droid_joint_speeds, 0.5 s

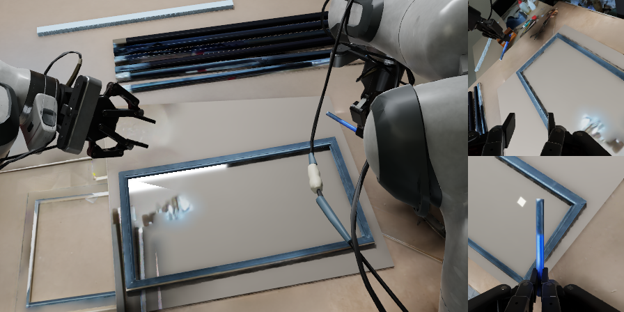R joints 16 26 -31 -107 19 109 -57, 539 -342 165, -27 16 -95, 50 -82 -28, 9. L joints -103 -53 97 -124 0 133 134, 552 103 258, -2 -79 -62, -71 45 -54, 44. Camera -8 44 986, 54 -11 -83, -19 -98 0

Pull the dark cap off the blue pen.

[0.06, 0.11, 0.23, 0.35, 0.20, -0.68, 0.43, 1.00, -0.16, -0.03, 0.09, -0.05, 0.01, 0.18, -0.01, 0.50]
